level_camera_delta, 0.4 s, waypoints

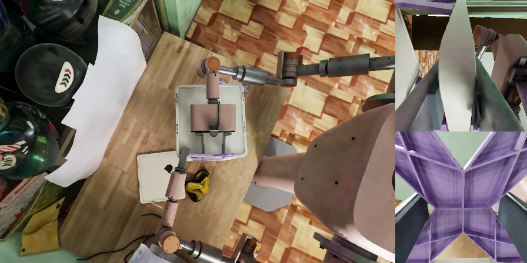R 46 758 40, 0 13 -99, -100 0 0, 56. L -50 843 51, 24 0 97, 0 -100 0, 15. Camera 1360, -1 99 15, 100 1 0

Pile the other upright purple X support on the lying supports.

R505495499500500507461 L501500500500500500485
